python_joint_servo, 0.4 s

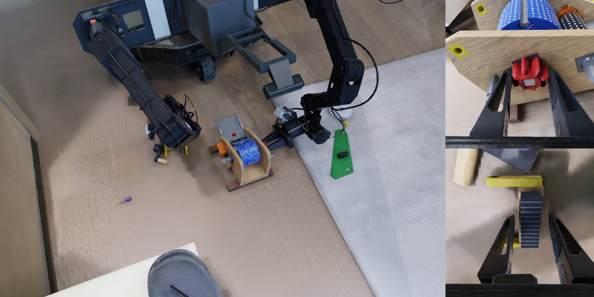R joints 27 123 -27 -73 -33 115, 105 -227 29, -5 -16 -99, -96 27 0, 36. L joints -17 124 -68 -58 -63 95, 279 47 98, 6 -99 -15, -89 1 -45, 33. Camera 806 -337 1129, -47 20 -86, 39 92 0
right.servo_j([0.467, 2.139, -0.469, -1.275, -0.584, 2.010])
right.gripper.move(0.036)
left.servo_j([-0.304, 2.168, -1.194, -1.013, -1.107, 1.662])
left.gripper.move(0.033)

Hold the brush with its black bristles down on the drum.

right.servo_j([0.446, 2.163, -0.506, -1.274, -0.566, 2.001])
right.gripper.move(0.037)
left.gripper.move(0.023)
